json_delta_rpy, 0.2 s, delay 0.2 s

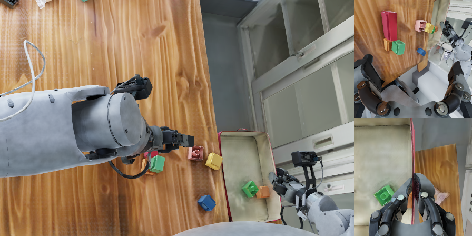R 230 -465 -59, 61 14 -78, 0 -98 -18, 3. L 288 -69 131, 0 -65 -76, 0 -76 65, 120. Camera 150 206 854, 24 -39 -89, -11 -92 37

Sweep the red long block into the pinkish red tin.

{"right": {"position": {"x": 5.0, "y": 0.3, "z": 0.2}, "grip": 0.00}, "left": {"position": {"x": 12.5, "y": -5.0, "z": -33.8}, "rotation": {"roll": 0.0, "pitch": 0.0, "yaw": -1.1}}}
